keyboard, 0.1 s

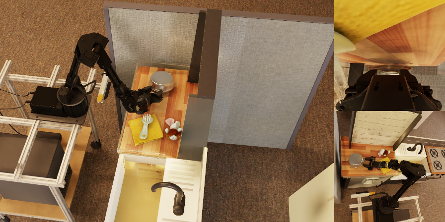R -41 1176 909, 42 49 77, -89 5 45, 35. Camera 1209, 0 82 57, 100 0 0

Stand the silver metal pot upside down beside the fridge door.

> f1 x35
